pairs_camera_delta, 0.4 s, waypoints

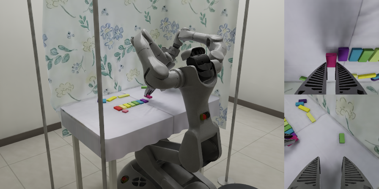R 151 -154 2269, -42 85 32, 1 -34 94, 71. L 40 -3 2103, -38 61 70, -76 22 -61, 26. Camera 765, 0 -94 -34

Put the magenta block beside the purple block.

R: position x=+0 y=+0 z=+0 rotation rx=+0.0 ry=-0.7 rz=+0.1 grip=+1 | L: position x=+2 y=+9 z=+2 rotation rx=+0.2 ry=+0.0 rz=-0.2 grip=-15
